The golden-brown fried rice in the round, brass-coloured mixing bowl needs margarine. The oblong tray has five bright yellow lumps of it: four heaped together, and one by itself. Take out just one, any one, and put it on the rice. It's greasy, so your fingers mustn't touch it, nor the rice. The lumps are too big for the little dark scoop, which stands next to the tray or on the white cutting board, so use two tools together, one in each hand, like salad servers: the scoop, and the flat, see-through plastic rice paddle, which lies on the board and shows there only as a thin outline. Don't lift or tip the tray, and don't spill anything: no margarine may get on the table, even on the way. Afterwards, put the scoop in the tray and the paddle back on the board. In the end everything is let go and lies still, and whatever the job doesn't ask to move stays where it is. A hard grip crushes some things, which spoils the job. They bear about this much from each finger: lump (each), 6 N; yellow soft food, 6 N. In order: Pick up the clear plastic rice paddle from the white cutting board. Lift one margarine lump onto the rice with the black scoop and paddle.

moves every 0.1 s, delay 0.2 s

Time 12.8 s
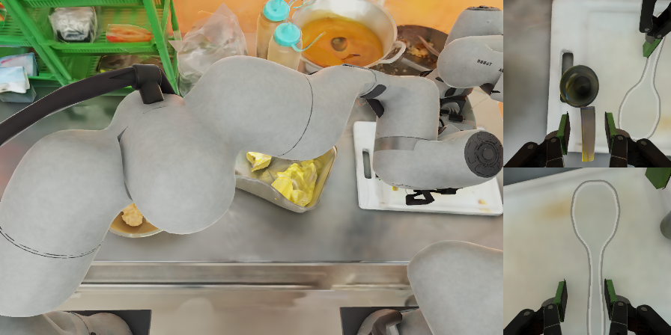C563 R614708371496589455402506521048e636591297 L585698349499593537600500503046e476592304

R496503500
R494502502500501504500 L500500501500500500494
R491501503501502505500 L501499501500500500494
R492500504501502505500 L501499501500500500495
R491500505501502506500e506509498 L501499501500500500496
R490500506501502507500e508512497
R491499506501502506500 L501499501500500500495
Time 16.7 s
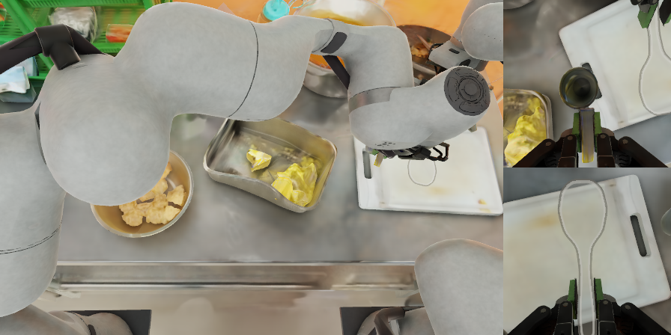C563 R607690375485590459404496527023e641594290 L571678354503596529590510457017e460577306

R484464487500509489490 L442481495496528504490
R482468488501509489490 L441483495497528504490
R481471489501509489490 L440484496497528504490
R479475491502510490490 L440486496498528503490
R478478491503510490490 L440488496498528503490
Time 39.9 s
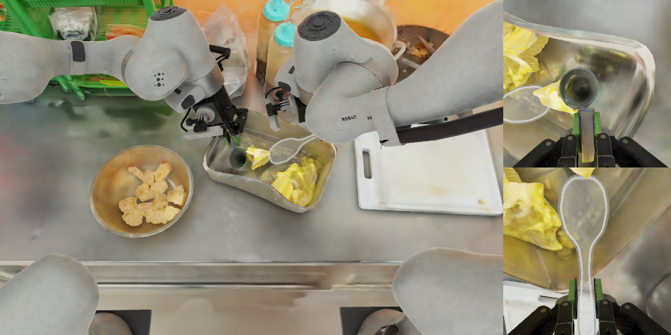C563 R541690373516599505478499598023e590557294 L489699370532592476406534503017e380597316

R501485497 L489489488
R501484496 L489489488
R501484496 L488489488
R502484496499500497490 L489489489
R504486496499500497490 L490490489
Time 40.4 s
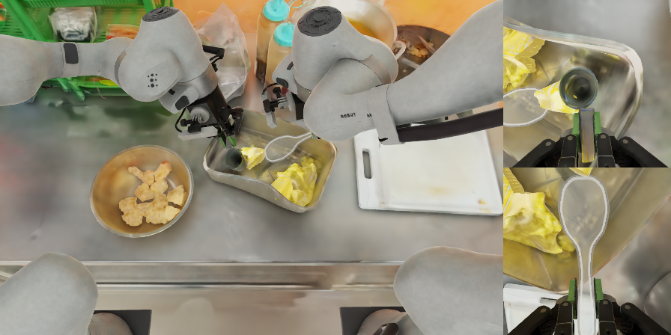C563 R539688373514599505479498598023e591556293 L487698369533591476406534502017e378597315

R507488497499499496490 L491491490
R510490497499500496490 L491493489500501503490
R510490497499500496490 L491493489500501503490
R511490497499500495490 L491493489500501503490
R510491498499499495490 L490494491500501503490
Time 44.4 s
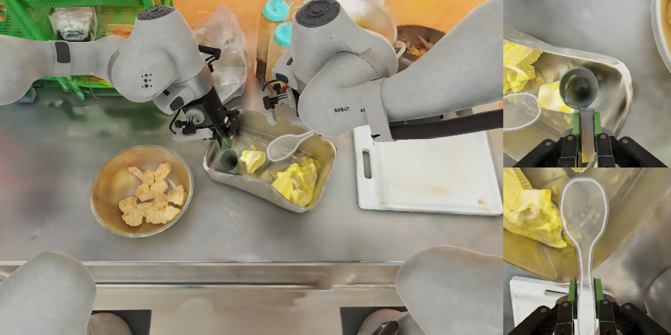C563 R539684372516599503479500598023e588554289 L485696366531592476406533503017e377594312

R496518498 L500502502
R492520498500501505490 L500502501
R489519498500502507490 L501502501
R490516498500503507490
R490513497500503506490
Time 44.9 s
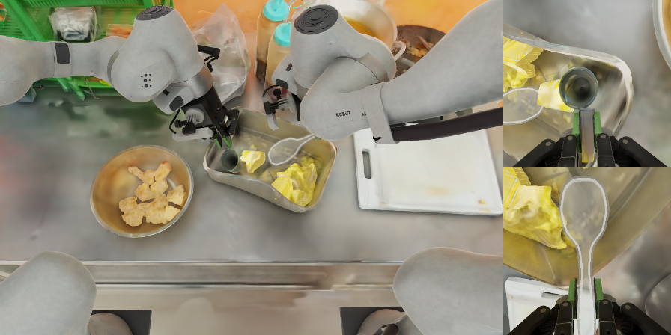C563 R540688372516599503476501597023e589556292 L485696367532591476406534502017e376595312

R489511497501503504490 L501501501
R488510497501503504490 L501502501
R488509497501503503490 L502502501
R489509497501503502490 L502502500
R492507498502504501490 L502502500
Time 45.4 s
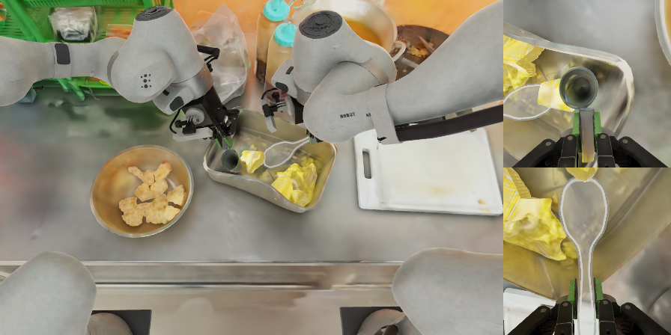C563 R537692371511599502476501597023e592558295 L485696367533591476406534502017e376595312

R494505499502504501490 L502502500
R496503500502504501490 L502501500
R497503500502503501490
R497503501502503501490
R497503500502503501490
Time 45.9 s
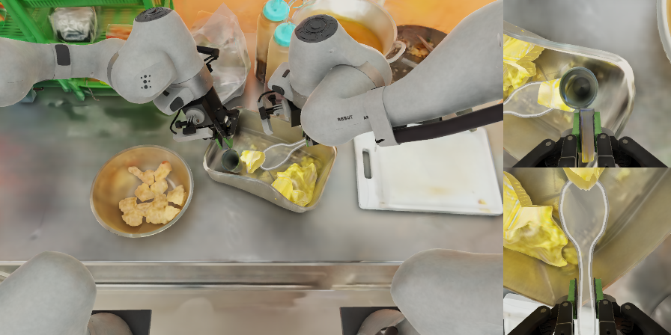C563 R535693370511599501476501597023e592559297 L485697367533591476406535501017e376595312

R497503499501503501490
R498502498
R499502498 L498501501
L498500501
hold
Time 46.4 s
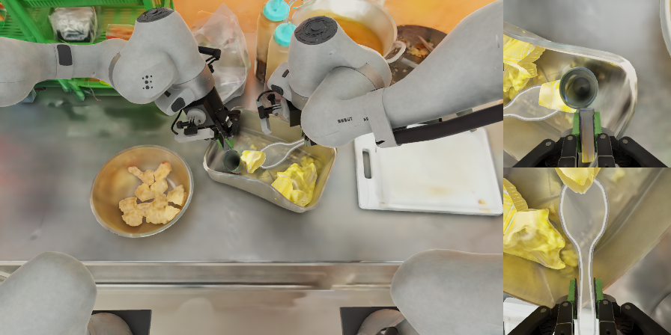C563 R535694371510599503479500598023e591559297 L486697367533591476406535502017e377595313

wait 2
L502500501
L505501502
L505501502
L507501503
L508501503
L508501503
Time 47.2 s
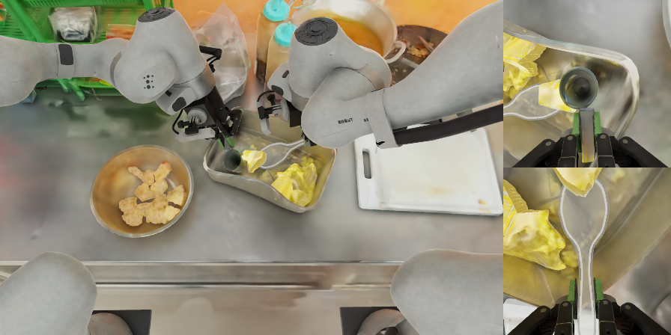C563 R535694370510599503479499598023e591559297 L487697368533591476406535502017e377595313

L509501503
L508500503
L508500503
L509499502
L509498502
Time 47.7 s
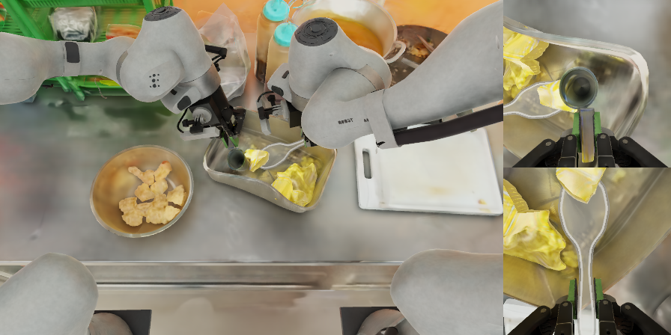C563 R535694370510599503479500598023e591559297 L489697369533591476406535503017e379595315

L510497501
L510497501
L510496501
L511495501
L509496500
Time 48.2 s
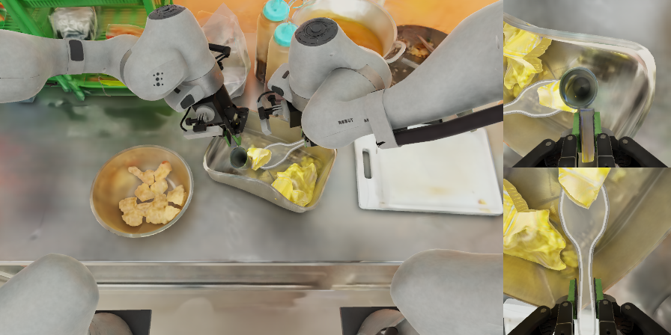C563 R535694370510599503479500598023e591559297 L491697369533592476406534504017e381596316

L508496499
L506497498498498500490
L505497498498497500490
L505497498498497500490
L505497498498498500490
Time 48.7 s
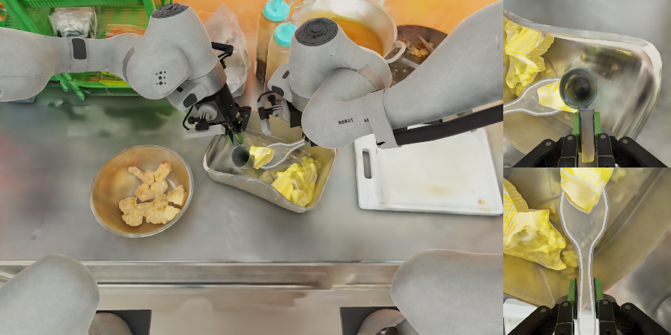C563 R535694370510599503479500598023e592559297 L492697370533592477406534505017e382596316

L504497498
L503498499
hold
hold
hold
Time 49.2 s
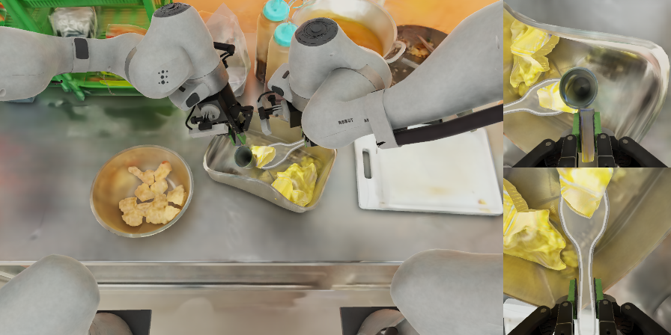C563 R535694370510599503479500598023e592559297 L493696370533591476406535502017e382596317

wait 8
R502500501499500504490 L498498499500498500490
R504501501498500507490 L496497499500496499490
R504501501498500511490 L495494499501495499490
R504500501497499514490 L493491498501495499490
R501496500497500515490 L492485496501496499490
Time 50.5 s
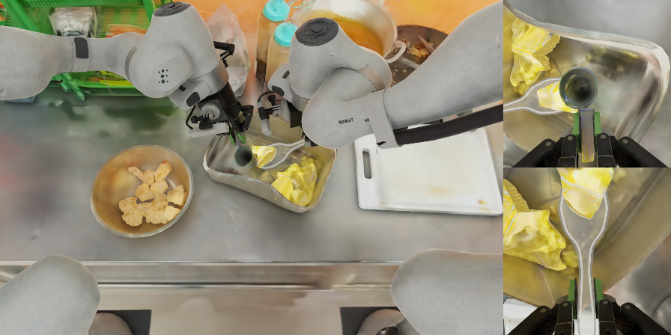C563 R535694370509600502479500598023e593559297 L493696370533591476406534501017e382595317

R498492499497500515490 L490481494
R494488499498500515490 L488477493
R491486498498500514490 L485475492500499503490
R492489498499499511490 L486482492500500504490
R492491497498499511490 L486485492501500505490
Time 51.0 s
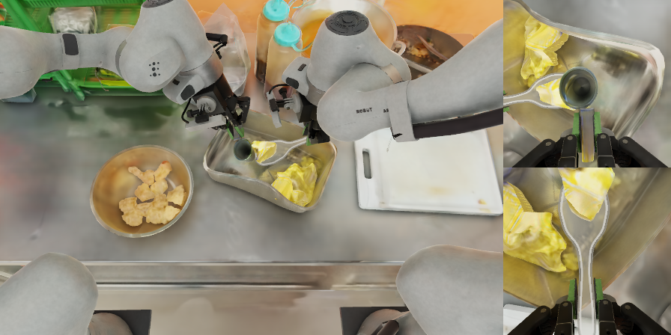C563 R535693371495600499479500598023e601561296 L492689371537590477407537497017e379594314

R493493497498500511490 L486487493501500505490
R494494497498500509490 L487490493501500505490
R494494497499500509490 L486491494501500506490
R494494497499500509490 L486492494501500506490
R494495497499500509490 L486492495501500506490
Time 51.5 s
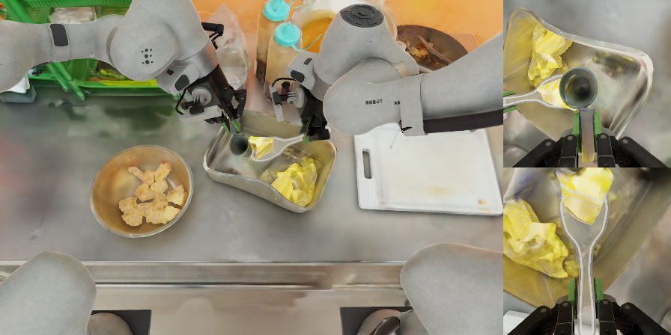C563 R533690370487599497479500598023e606563295 L490682370536590476407536496017e378592312

R496495498499500508490 L487494496501500505490
R496496498499500508490 L487494497501499506490
R495496498499500509490 L487494497501499506490
R494496498499500509490 L486493497501499507490
R495496498500500508490 L487494498501500506490
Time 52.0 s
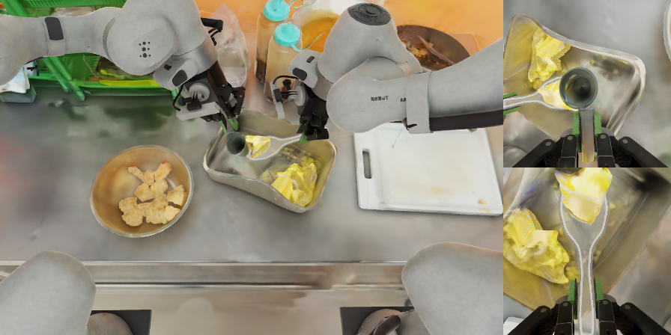C563 R531689370481598495479501598023e609565295 L489679369533591474406533496017e378589310

R497496498500500507490 L488496500501499506490
R499496498500500506490 L489498501502499505490
R501497499500500505490 L490500501502499504490
R501497499500500504490 L490501501502499504490
R501497499500500504490 L491501501501499504490
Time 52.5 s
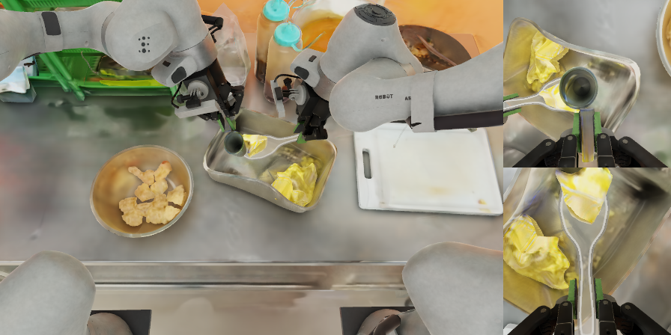C563 R529689369476597494479501598023e612566296 L488677368531591474405531496017e379587309

R501497499 L491501501501499504490
R501498499 L491501501501499504490
L493501501501500503490
L495502500
L498503498
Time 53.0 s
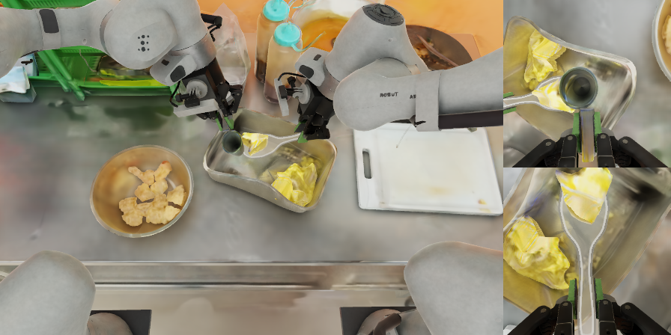C563 R529688369473596494479500598023e613567295 L486677368529592475404529496017e379585308

L500503498
L501503498
L502502499
L503501500
L503500500
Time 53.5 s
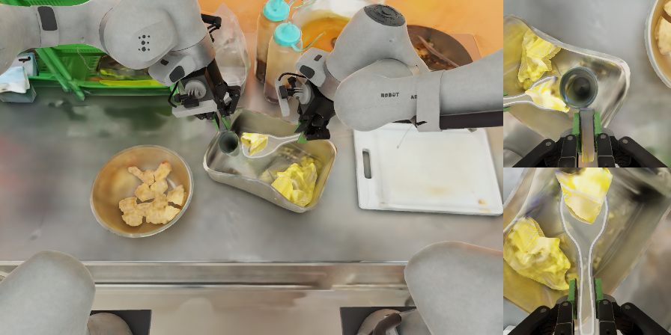C563 R529688369473596494479500598023e614567294 L484677368526593475404526496017e381583308

L503499500
L503499501
L503499501
L503500500
L503500500
L502500500
hold
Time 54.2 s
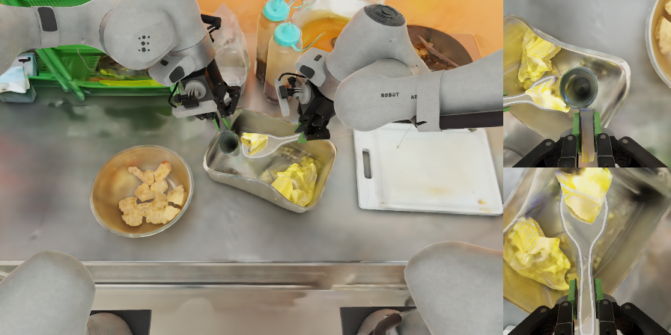C563 R529688369473596494479500598023e614567294 L485677368527593475404527496017e380583308

hold
R497497500500499500490 L498496498500498499490
R495493500500498500490 L494492496500496498490
R489489499500496501490 L485487492499493498490
R484485498499495502490 L477482488499491499490
R477484495499495502490 L467480483499488499490
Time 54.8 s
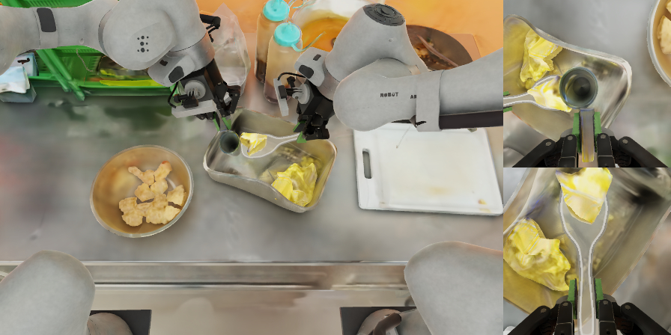C563 R528687369472596494478499598023e613567295 L485677368528593475404528495017e379583306

R472484492498495502490 L460480479499487500490
R478488493498496501490 L468486482499489501490
R475491491498496501490 L467489480499489502490
R472492490498496500490 L467491479499488502490
R473493491498496500490 L471492481499489502490
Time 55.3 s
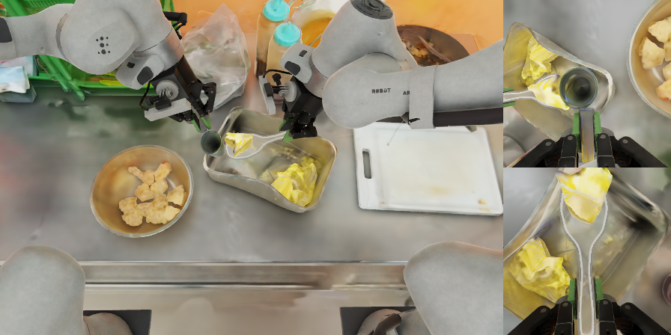C563 R519682366469595493472498596023e612566295 L473670363534591477406532485017e370581294

R468493489498497500490 L466493479499489502490
R466494489498497500490 L462494478499488502490
R470495490 L467495480499489502490
R466495489498499499490e482498511 L465495478499489501490
R464496489498499498490 L464495477499489500490
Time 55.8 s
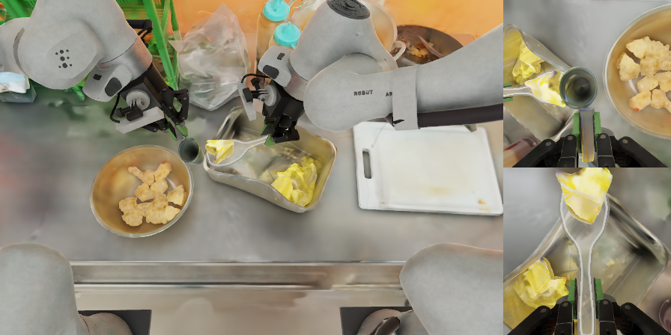C563 R508680362468594490466498594023e609566298 L461668356537591479408531476017e363579280

R468497491 L470495479499490500490
R467499492500500497490 L468496477499490499490
R466501492500500496490 L466496476498489499490
R471502495501500496490 L469496478498491499490
R468503495501500496490 L466498477499490499490
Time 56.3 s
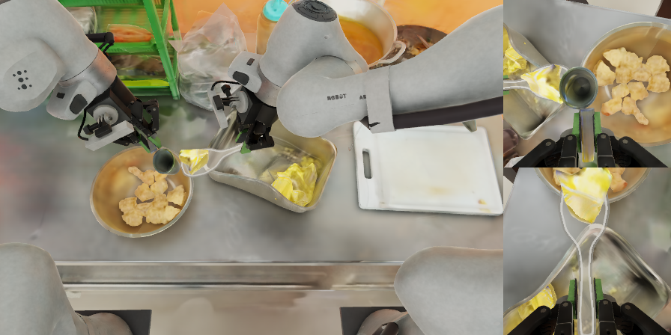C563 R494678355468594487461499592023e602566303 L448669349538591483411531466017e358579263

R466504495502500495490 L464499476499490499490
R470504497502501495490 L468500479499491500490
R469504497503500494490 L467503479500491500490
R472504499504500494490 L469504482501492501490
R475504501504500494490 L471505483501493501490
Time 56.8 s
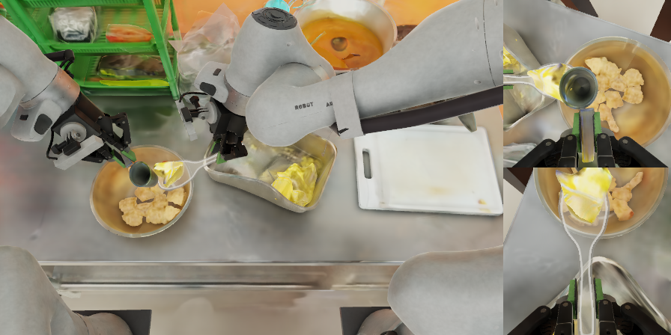C563 R480680349470594484457501590023e594567308 L436670341543589485417532454017e356582246

R479505503505500494490 L475505485501493501490
R484504505505501494490 L479505488501494501490
R489504507506501494490 L483505490501495501490
R493503509506501494490e477493496 L486505492501496502490
R496503510506501494490 L489505494501497502490
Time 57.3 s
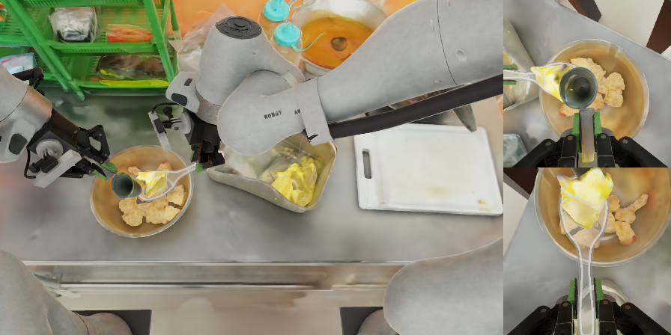C563 R470682345472595483453502588023e585568312 L427672335546588489423533446017e356585233

R498503511506501494490 L490506495501497501490
R498503511506501493490 L491507496501497501490
R499503511506501493490 L491508496501496501490
R500503511506501493490 L492507497501496501490
R503501511506502494490 L494505499502497501490e495514490
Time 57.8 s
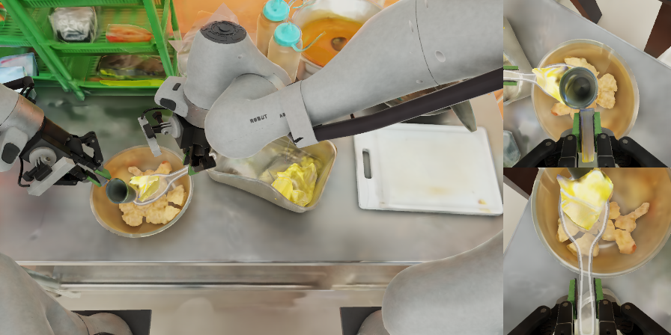C563 R466683344474595483451502587023e581569313 L424674332546588490425532443017e357586228

R505500511506502494490 L496503501502498501490e495514492
R507499511506502494490 L497501502
R508499512506502494490 L498500502
R508499511506503494490 L498500502
R508499511505503494490 L498500501
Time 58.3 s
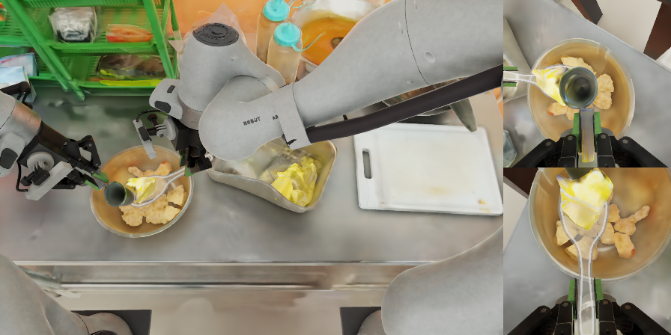C563 R464684344474595483450502587023e578569313 L423675331546588491426533442017e357587226

R507499509504502495490
R506498507503501496490
R504498504502501498490 L499500498
R502499501 L498501498
L498501498
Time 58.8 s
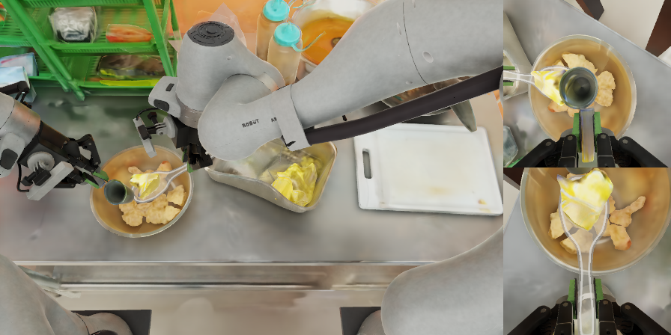C563 R466684347478597488452500588023e577568312 L423675332546589493426534441017e356590225

R501502498 L499501499
R500503498
R500503497
R499502497
R499501497
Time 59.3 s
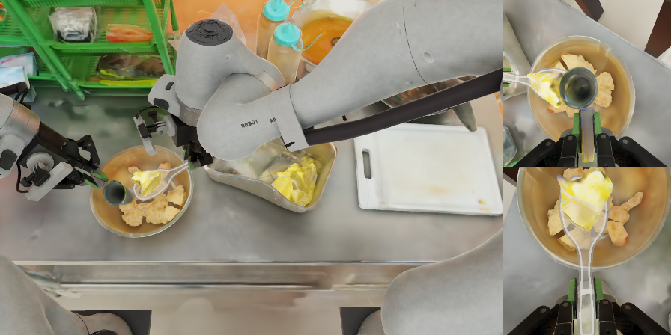C563 R466683348479597489453500588023e577567311 L422675332546589492426533441017e356590225

R498501498
R498500499
R498500499
R498500499
R498500499
R498500499
R498500500
R498500500
R498500500
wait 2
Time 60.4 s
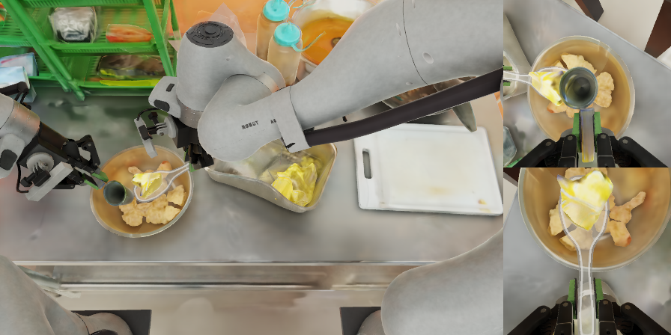C563 R467684347479597489453500588023e577567311 L423675332546589492426533441017e356590225

hold
hold
hold
hold
hold
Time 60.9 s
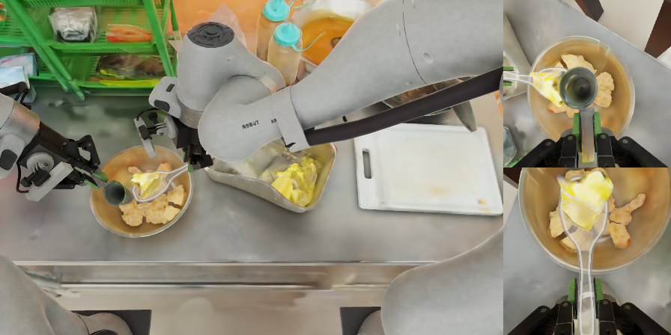C563 R466684347478597488453500588023e577568312 L423675332546589492426533441017e356590225

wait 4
R499504498502499496490 L497512498502500498490
R498508496504499492490 L495523496504500495490
R496511493506500488490 L494531495505499492490
R495513493507501485490 L495534493507500489490
R494509496508502484490 L496530493508500489490
R495503501509502483490 L497525494509500489490
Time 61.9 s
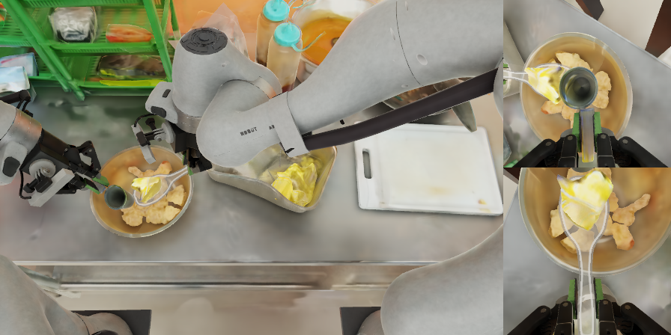C563 R465686345482598490451500587023e575568312 L421681331547588493427535441017e356592225

R497497505510503483490 L500519496509501490490
R498493507511503483490 L502516497508501490490
R498489508511503483490 L503511499508501491490
R498486507511503484490 L505508500507501492490e496528482
R499483507511503485490 L505503500507501493490e497528481
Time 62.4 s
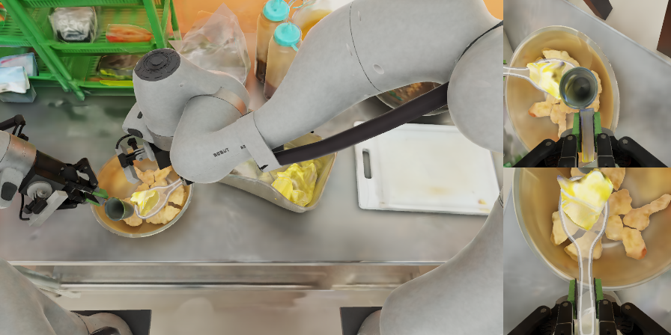C563 R462690342498600496450502587023e564569312 L418691329554584498431543442017e356595220

R499480507511503486490 L505499501507501493490
R502479509511503486490 L505496501507501492490
R504478510511503487490 L503496500507501492490
R506478510510503488490 L502496499506501493490
R507478510510503488490 L502496499506501494490
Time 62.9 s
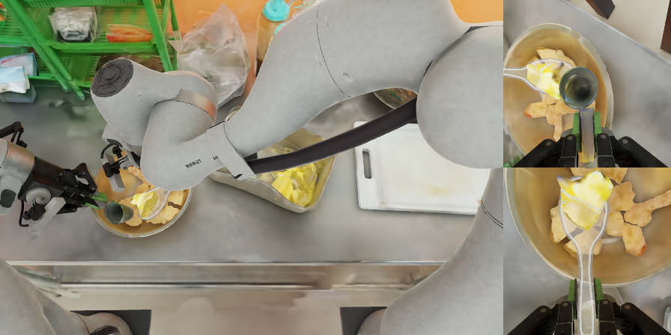C563 R461688341512599504450503587023e556569310 L417694328556583500432546443017e356597219

R508478510510502488490 L502496498505501494490
R507478509510502488490 L503495498505501494490
R508478509510502488490 L503494497504502495490
R509477509510503488490 L503493497504502495490
R510478510509503490490 L503491496504502495490e501527479
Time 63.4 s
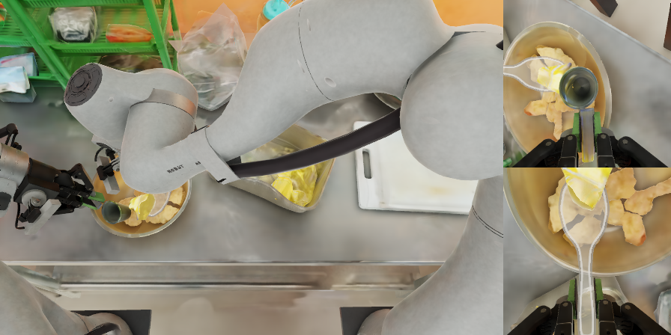C563 R462685342523597510450503587023e551569308 L415694328557582502433548444017e356598216

R512479510509503491490 L502489496504502495490e502528477
R516480512508503493490 L501483496503502496490
R518479512507502495490 L499478497503502497490
R518476512506502496490 L498471498502501498490
R520472511505502497490 L499466498501501499490
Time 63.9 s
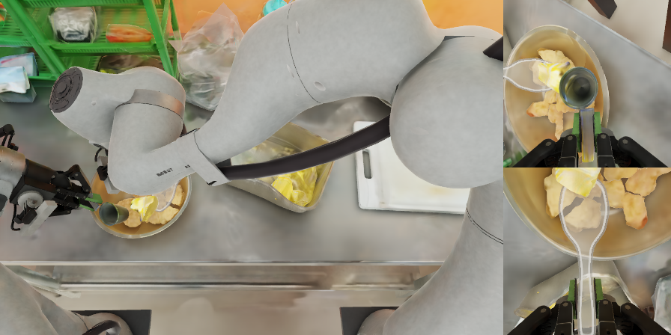C563 R464682344531594514451503587023e549569306 L414692326557582501432547444017e357600214

R520470509504501498490 L501466498500500498490
R520469506 L501468498500499498490
R517473501 L503476499501499496490
R513479497e503481475 L504483500501499495490
R510484494 L506487500501499494490
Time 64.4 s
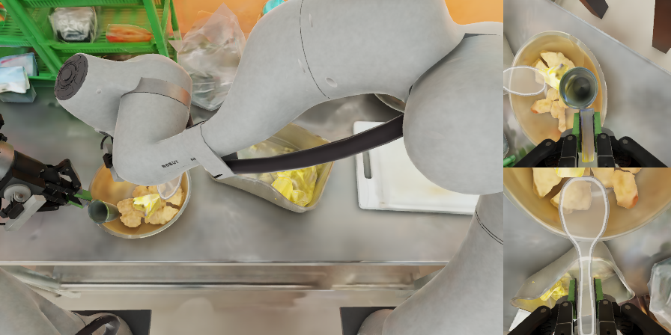C563 R468677349531593517452500588023e551566304 L412685325552585498429543445017e360598211

R507487493 L507488501501499494490
R506487495 L507488501502499494490
R505488496 L507488502502499494490
R504487498 L505489502502499494490
R502489499 L504491502502499495490
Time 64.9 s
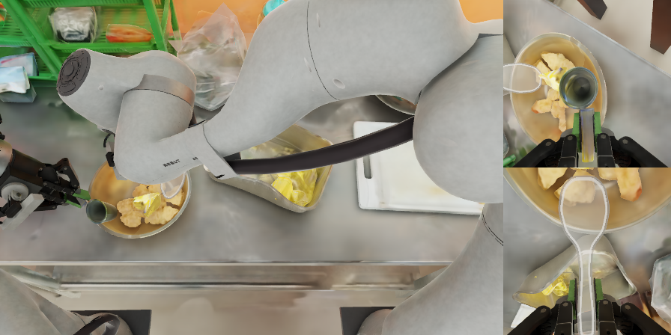C563 R470676349532593516452501588023e552564302 L412683325552585498429543444017e360598211

R500491500 L503494502502499497490
R499496500 L502497501
hold
R499504500 L501503499
R499505501 L501504499
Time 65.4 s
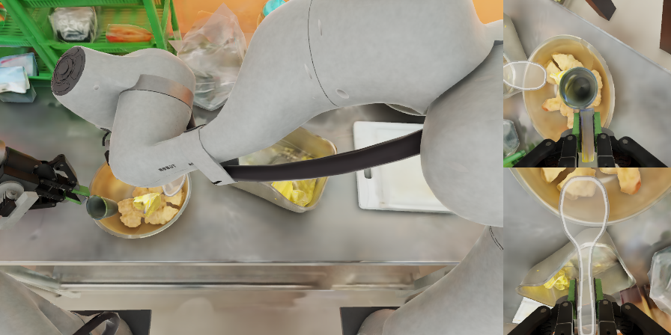C563 R471672348533592519452499588023e552561297 L413680326557582501432547445017e360603208

R499504500 L501504499
R498503500 L501504499
R497502500 L501504499
R497502500 L500504499
R497502500 L499504499
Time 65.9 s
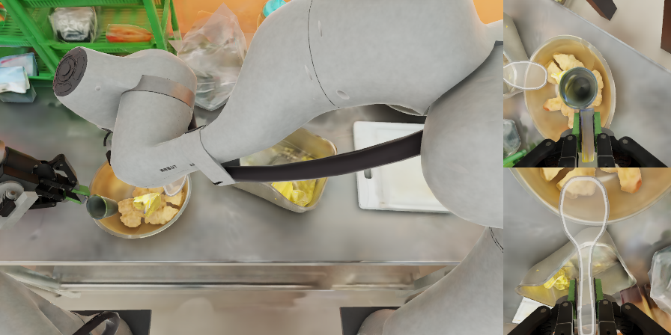C563 R472672348533592519452499588023e552561297 L413680326557582501432548445017e360603208

R497502500 L499504500
R497502500 L498504500
R497501500 L498503500
R498500501 L498503501
R498499501 L498503501
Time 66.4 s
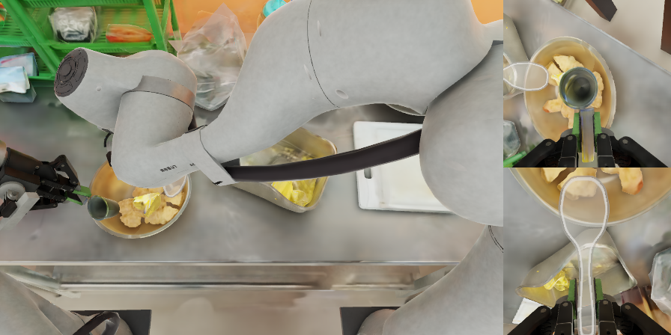C563 R471673348533593518452500588023e552561298 L414680325557582501432548445017e360603208

R499498501 L498502501
L499501501
R502499501
R502499501
R503500501
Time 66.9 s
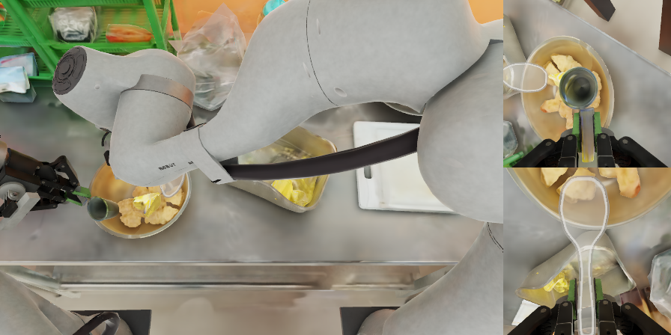C563 R470673348532593518452500588023e552562298 L413681325556583500431547444017e360602208

R503500500
R502500500
R502500500
hold
hold
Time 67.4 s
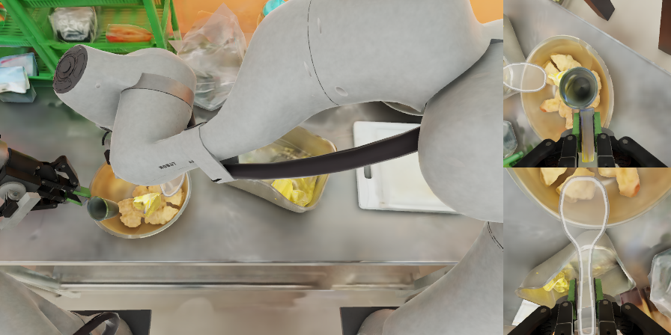C563 R470673348532593518452500588023e552562298 L413681325556583500431546444017e360602208

hold
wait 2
R505492500499501503490 L501492501
R510483500498502505490 L502484502
R523478501497503510490 L509477504498500501490
R536474500496505514490 L517472505495499502490
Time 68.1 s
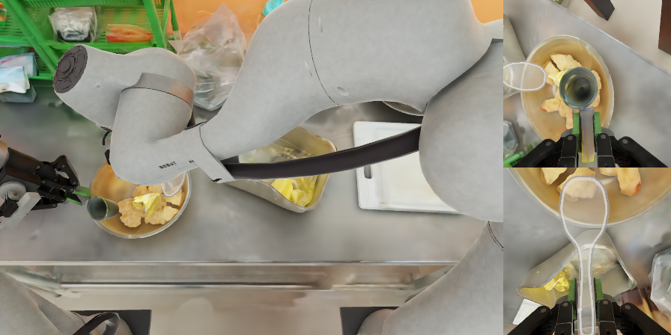C563 R471672348532593517453500588023e554560296 L413680326555584501430546445017e360601209

R546473501498505515490 L522472505493499503490
R556477501500505513490 L527476507492500504490
R560482501503505510490 L528481508491500504490
R562486501504506508490 L528485509491500504490
R549489502506505505490 L518490507492500503490
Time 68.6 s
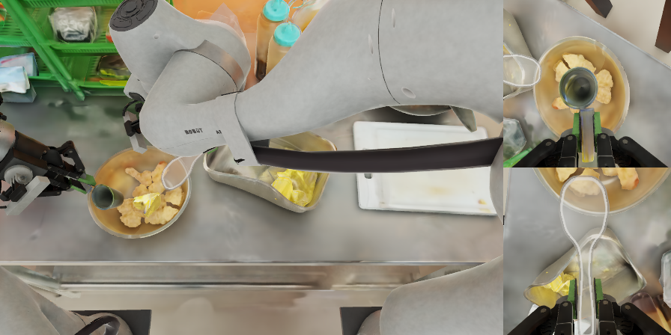C563 R480665349515599503457504590023e561553286 L419672329551586499429542444017e358599213

R548490505507505505490 L516491510493499503490
R548490507506506507490 L516491513493498503490e495481537
R551490508504506509490 L520490516493498503490e496480541
R541490509504505507490 L516491514494498502490
R540489508505505508490 L518492515494498502490
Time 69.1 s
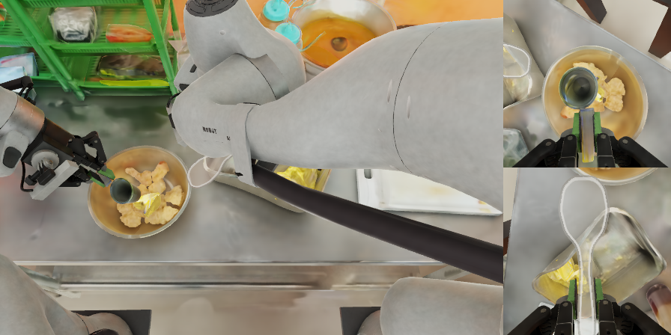C563 R497664348507600500461503592023e559548263 L429670331546588493426534442017e354594225

R539490505504505509490 L519492516494498503490
R544490505504505510490 L521492517494497503490
R536490505504504508490 L516493514495498503490
R537490505505505508490 L517493515495498503490
R537490504504505509490 L519493516494497503490
